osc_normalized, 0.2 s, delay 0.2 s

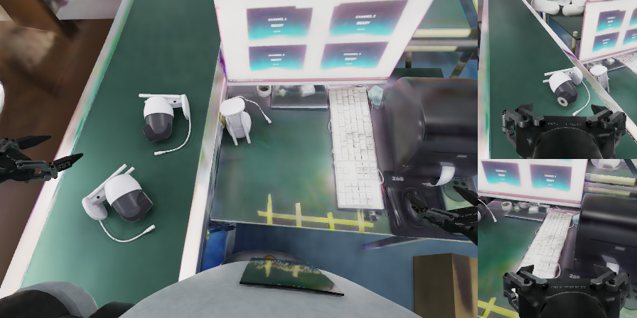R 295 -350 181, 78 19 -60, 24 -97 2, 102. L 296 461 330, 74 -32 -60, -39 -92 2, 102. Camera 90 18 772, 40 13 -91, 10 -99 -10

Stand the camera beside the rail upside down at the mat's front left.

[0.000, 0.000, 0.000, 0.000, 0.000, 0.000, -1.00, 0.087, -0.096, -0.040, 0.079, -0.013, -0.174, -1.00]
